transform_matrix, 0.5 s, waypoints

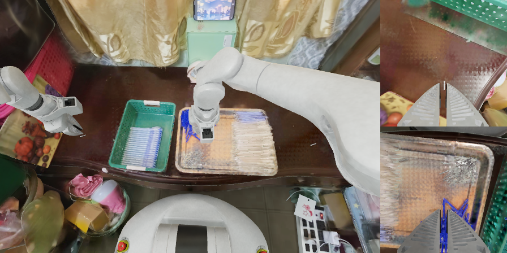R 566 -19 47, 10 2 -99, -11 99 0, 14. L 548 488 47, 10 4 -99, -92 -37 -11, 13. Camera 241 -4 722, 46 5 -89, 6 -100 -2
right matrix: -0.988 -0.115 0.101 0.566 -0.114 0.993 0.017 -0.019 -0.103 0.005 -0.995 0.047; gripper: 0.014
left matrix: 0.373 -0.923 0.097 0.548 -0.928 -0.371 0.042 0.488 -0.003 -0.106 -0.994 0.047; gripper: 0.013

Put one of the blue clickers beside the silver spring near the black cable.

right matrix: -0.986 -0.132 0.102 0.570 -0.131 0.991 0.016 -0.019 -0.103 0.003 -0.995 0.015
left matrix: 0.374 -0.923 0.094 0.546 -0.927 -0.371 0.047 0.491 -0.008 -0.105 -0.994 0.048
